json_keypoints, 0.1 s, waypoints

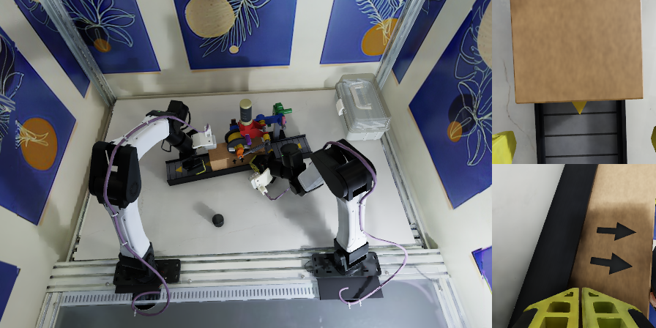R 362 -35 54, 49 79 -37, 25 28 93, 0. L 376 150 85, 7 -38 -92, -98 -18 0, 93. Camera -196 -23 941, 53 1 -85, -3 -100 -3
{"right": {"points": [303.8, -129.5, 98.3, 359.5, -37.4, 44.4, 364.6, -31.8, 62.9]}, "left": {"points": [367.6, 196.1, 195.8, 320.6, 140.0, 85.2, 431.4, 159.9, 85.4]}}

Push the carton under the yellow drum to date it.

{"right": {"points": [295.3, -131.8, 104.6, 360.8, -41.6, 59.0, 364.4, -36.7, 78.1]}, "left": {"points": [367.6, 198.8, 189.1, 323.0, 130.0, 84.9, 434.0, 150.0, 85.2]}}
